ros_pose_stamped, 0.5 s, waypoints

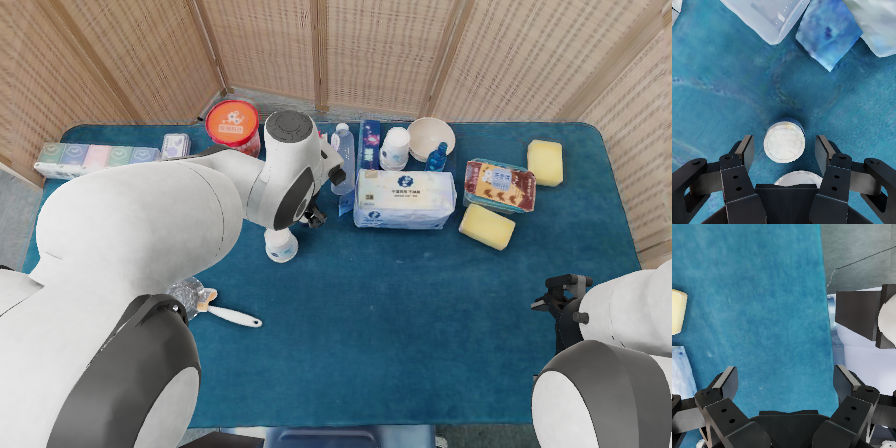R 325 -253 317, -1 2 -100, -100 2 1, 85. L 582 125 45, 0 0 -100, -69 -73 0, 55. Camera 249 16 858, 36 4 -93, 13 -99 1
right_pose: {position: {x: 0.3254, y: -0.2526, z: 0.3166}, orientation: {x: -0.698, y: 0.716, z: 0.010, w: 0.001}}
right_gripper: {position: 0.0849}
left_pose: {position: {x: 0.5816, y: 0.1254, z: 0.0451}, orientation: {x: -0.929, y: 0.370, z: 0.001, w: 0.001}}
left_gripper: {position: 0.0548}

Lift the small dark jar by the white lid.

left_pose: {position: {x: 0.5829, y: 0.1251, z: 0.0449}, orientation: {x: -0.929, y: 0.371, z: 0.000, w: 0.000}}
left_gripper: {position: 0.0507}
